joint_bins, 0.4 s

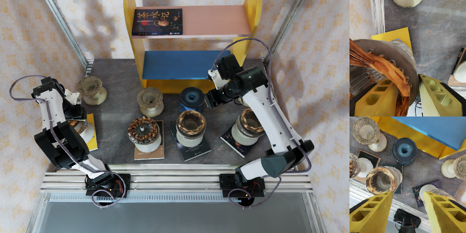R joints 26 82 97 -82 1 0, 272 -174 282, 35 16 -92, 43 -90 0, 56. L joints 34 88 76 -73 5 25, 252 441 155, 11 -1 -99, 12 -99 2, 33. Camera -177 -13 949, 48 1 -87, 0 -100 -1

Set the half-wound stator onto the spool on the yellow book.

128 128 128 128 128 128 154 127 129 122 133 128 127 148
